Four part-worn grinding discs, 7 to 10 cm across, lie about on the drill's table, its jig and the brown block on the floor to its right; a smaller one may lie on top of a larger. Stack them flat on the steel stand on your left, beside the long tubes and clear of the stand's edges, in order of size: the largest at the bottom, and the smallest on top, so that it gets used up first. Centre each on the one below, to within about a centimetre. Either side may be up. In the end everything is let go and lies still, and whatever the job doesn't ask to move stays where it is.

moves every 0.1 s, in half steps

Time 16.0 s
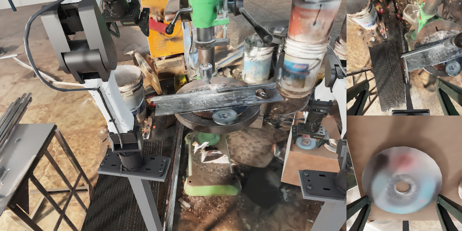C538 R628710438500600499594500465095 L460563435512588546597499478098

R496444492
R498446496
R505446514
R509448527510498497490
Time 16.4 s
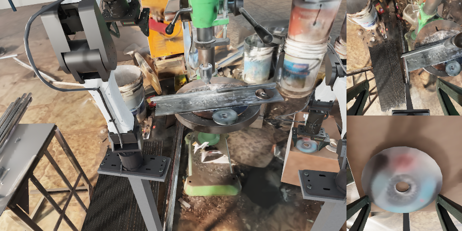C538 R627710434498600495593500464095 L460563435512588546597499478098

R511448529510498497490
R509448530510498497490
R511448531510498497490
R511452534510498497490
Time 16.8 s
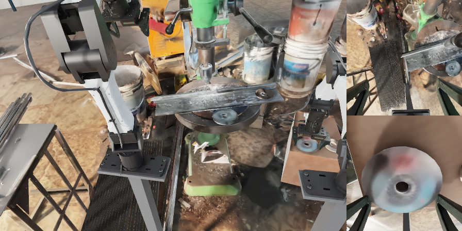C538 R627707434499600496593500464095 L460563435512588546597499478098

R509462530510498497490
R506480518
R500496503
R498504493
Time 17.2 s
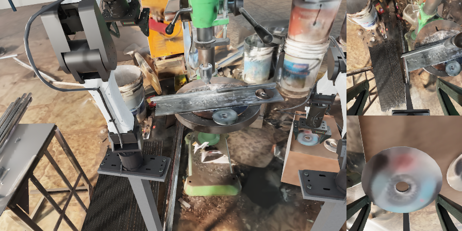C538 R628703438500600499593500464095 L460563435512588546597499478098

R497504495
R498504496
hold
hold
R490480484507488508490 L524502483507510491500
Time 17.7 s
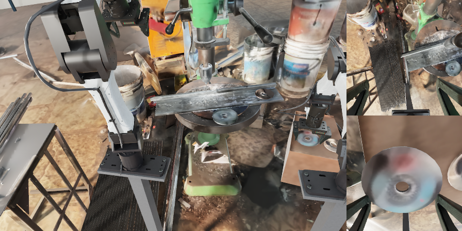C538 R628703437500600499594500465095 L461563435512588546597498477098

R479456468513474513490 L547502466516520480500
R474434462519464518490 L565498449522528472500
R475420473527460521490 L577490441527534468500
R487440490522472517490 L562490457519528476500
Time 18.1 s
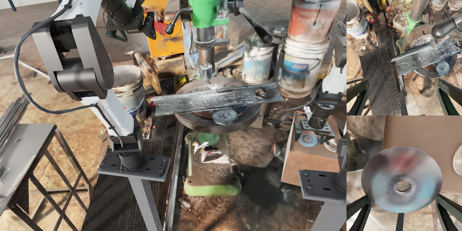C538 R623694429492600505598509481095 L468564429527581553594490468098

R482446484520470516490 L561496461516530477500
R474448472522468517490 L566500465517532475500
R475456473519472515490 L557500466514528478500
R477448477523472513490 L559494460517530478500
